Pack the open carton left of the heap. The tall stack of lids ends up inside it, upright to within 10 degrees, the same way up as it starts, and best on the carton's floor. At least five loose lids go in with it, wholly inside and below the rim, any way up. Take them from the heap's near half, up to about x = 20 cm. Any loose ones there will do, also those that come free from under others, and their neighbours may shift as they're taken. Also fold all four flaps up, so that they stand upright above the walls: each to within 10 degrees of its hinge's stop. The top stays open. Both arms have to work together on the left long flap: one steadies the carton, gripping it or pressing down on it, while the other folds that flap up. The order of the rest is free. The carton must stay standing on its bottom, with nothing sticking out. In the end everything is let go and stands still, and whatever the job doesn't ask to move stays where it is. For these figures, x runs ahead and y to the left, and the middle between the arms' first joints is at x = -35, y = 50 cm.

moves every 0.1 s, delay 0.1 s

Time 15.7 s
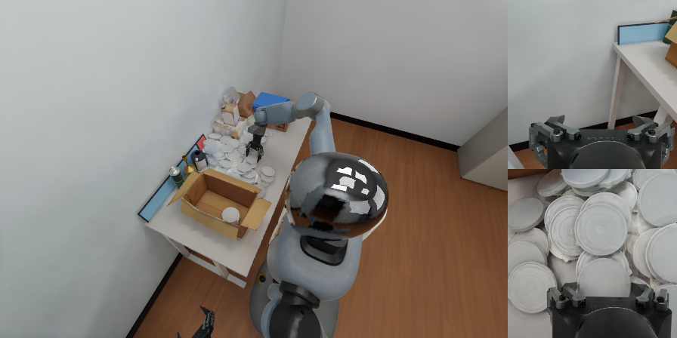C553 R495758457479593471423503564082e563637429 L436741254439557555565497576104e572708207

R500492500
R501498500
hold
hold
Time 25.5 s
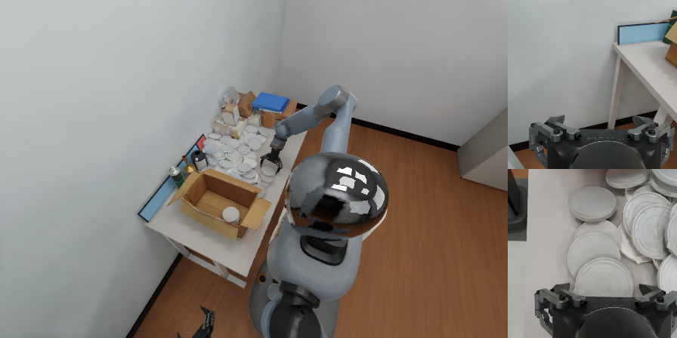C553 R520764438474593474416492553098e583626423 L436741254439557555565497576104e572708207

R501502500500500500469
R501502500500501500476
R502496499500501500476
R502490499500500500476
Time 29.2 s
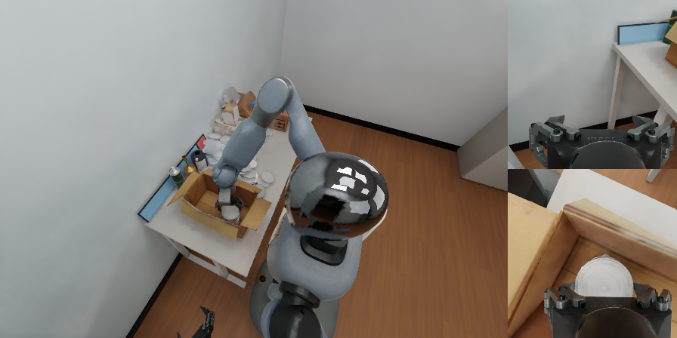C553 R470740360498600493400498502087e516594392 L436741254439557555565497576104e572708207

hold
R499503500
R499505500
R500507500
R499506500
R500506501
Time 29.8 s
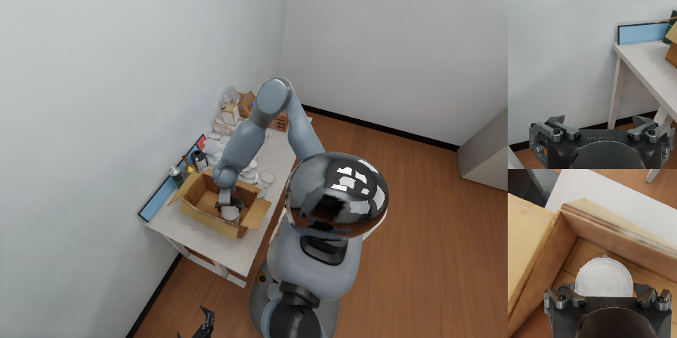C553 R469742359498600493400498502087e515595393 L436741254439557555565497576104e572708207

R500505501e499508508
R500503501501500499518e500508509
R499502498500500500518
R498501499500499500515
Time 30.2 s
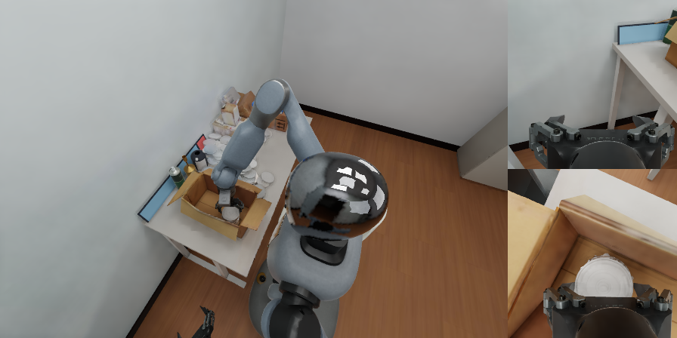C553 R469744360498600493400498502093e515597395 L436741254439557555565497576104e572708207

R501501500500500500505
R500494499
R501488499
R499487500
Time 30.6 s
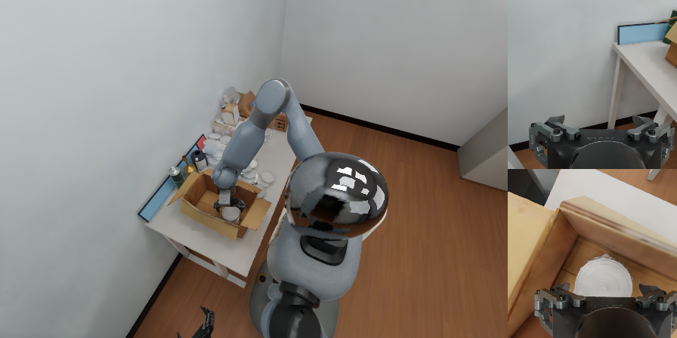C553 R470742360498600493400498502103e515597395 L436741254439557555565497576104e572708207

R499494500
R499498499
hold
hold
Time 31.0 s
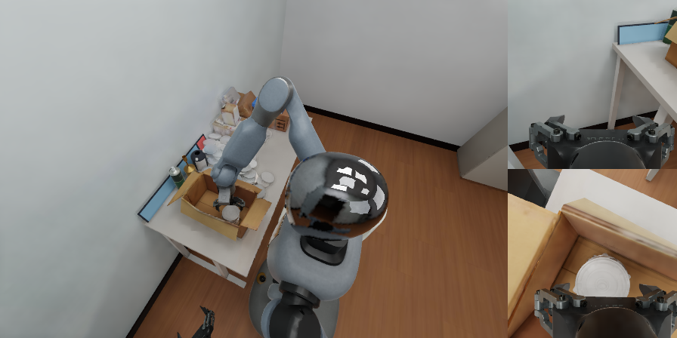C553 R469740360498600494400498502103e517595395 L436741254439557555565497576104e572708207

R501495507499501500500e507496501
R505482527496506499500e526486505
R511466549493513499500e549478508
R514454558491516501500e564476509
R518452552489514503500e568480508
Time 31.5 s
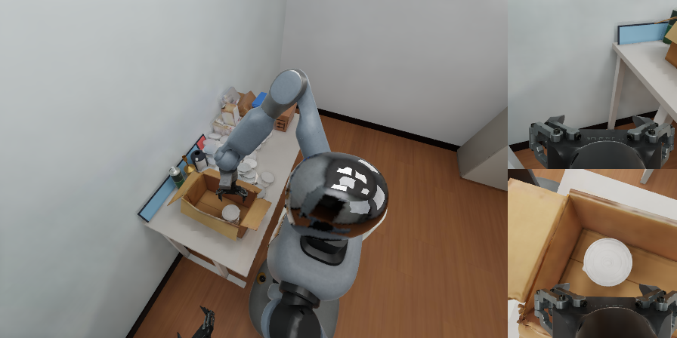C553 R474731372499599485401501513103e530590397 L436741254439557555565497576104e572708207

R518459539488511505500e560488506
R512474524492507504500e540494503
R505490510497503502500e516498501
R500497502
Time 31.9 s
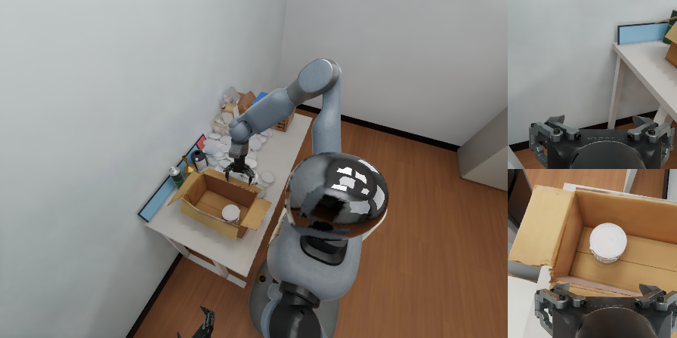C553 R480717385492596472403499526103e550585399 L436741254439557555565497576104e572708207

hold
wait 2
R501502507500501500500e502501501
R503507523501504502500e507504506
R508514543501507505500e515509513
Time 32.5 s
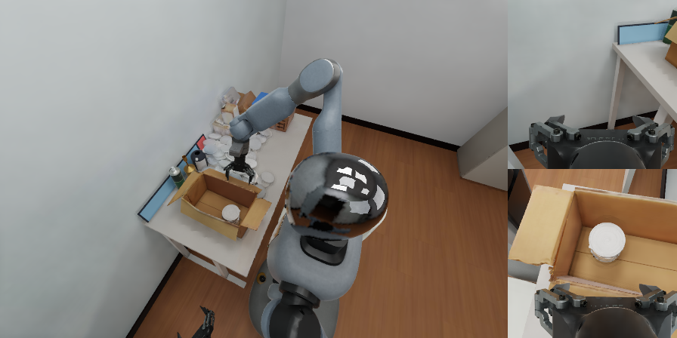C553 R480717387490596472404498527103e552585400 L436741254439557555565497576104e572708207

R516522558501509506500e522515518
R527530567501511506500e526520521
R540537567500512505500e529523522
R552544560499512504500e529526522
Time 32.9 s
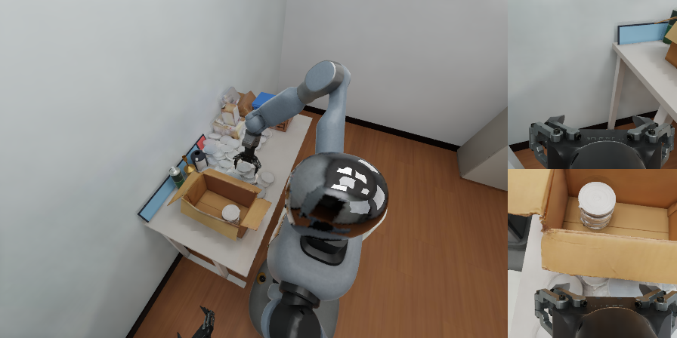C553 R488727411478594475409489539103e561592407 L436741254439557555565497576104e572708207

R559547548499511502500e528527520
R561546534498509500500e525527517
R555540521497506500500e521524514
R545532512497505500500e516519510
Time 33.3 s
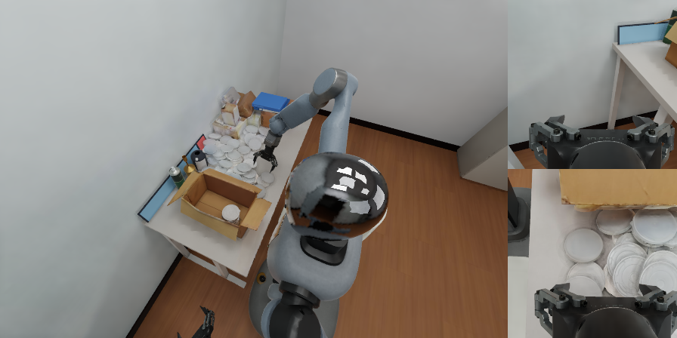C553 R512746428472593476415488551103e572602415 L436741254439557555565497576104e572708207

R528520506499503500500e510512505
R511507503e504504502
hold
hold
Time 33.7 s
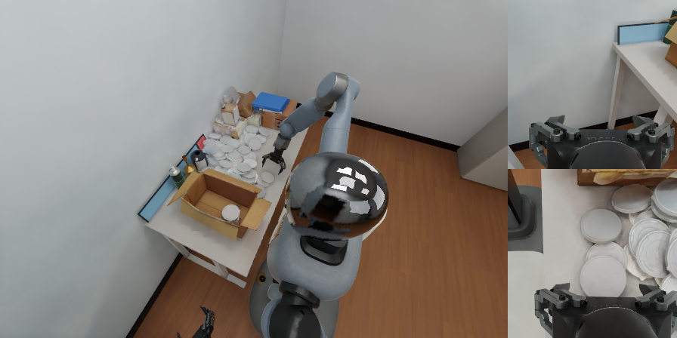C553 R522753430472593476417489554103e576607417 L436741254439557555565497576104e572708207

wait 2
R499506499
R498512497
R497515495500501501500
R498510497
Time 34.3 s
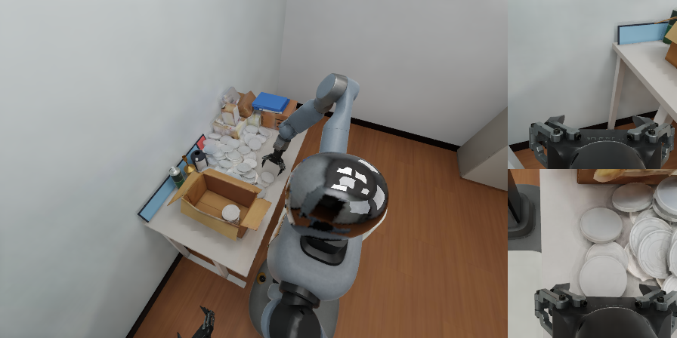C553 R521756429471593476417488554103e576609418 L436741254439557555565497576104e572708207

R498510496
R496511496
R497512496
R497510497
